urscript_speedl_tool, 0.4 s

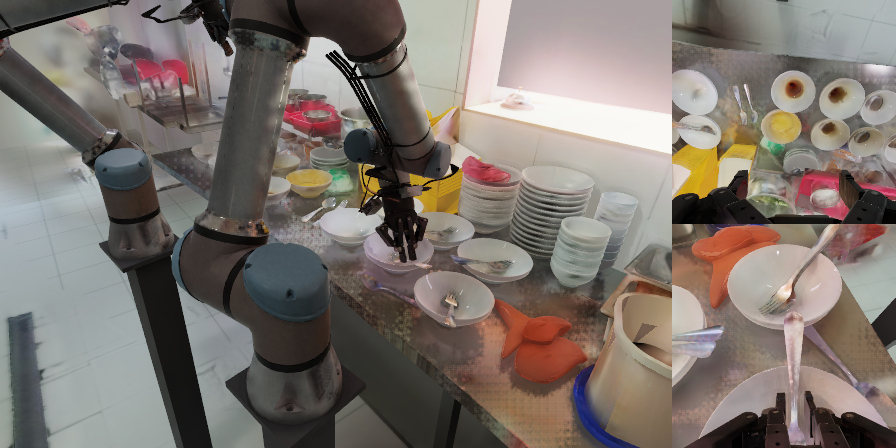R 173 543 855, 17 89 -43, -93 0 -37, 21. L -260 128 1216, 34 88 33, -71 1 70, 88. Camera 598, 0 47 88, 100 0 0

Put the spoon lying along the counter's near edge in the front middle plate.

speedl(in_tool([0.112, 0.051, -0.077, 0.06, -0.23, -0.12]), a=5) # right
rq_move(185) # right
speedl(in_tool([0.000, 0.000, 0.000, 0.00, 0.00, 0.00]), a=5) # left
rq_move(0) # left
